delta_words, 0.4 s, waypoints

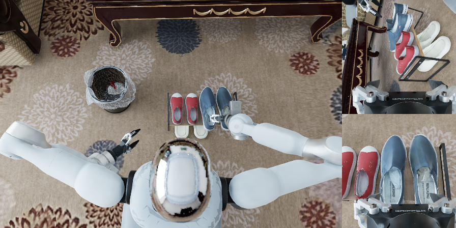R 274 1256 376, -8 92 37, 100 7 4, 100. L -148 1251 275, 66 38 65, -15 91 -38, 100. Camera 1546, 1 96 30, 100 -1 0

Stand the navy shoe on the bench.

R right 106 up 8 near 20 tipaway 1 tipleft 1 open 1 L right 0 open 1
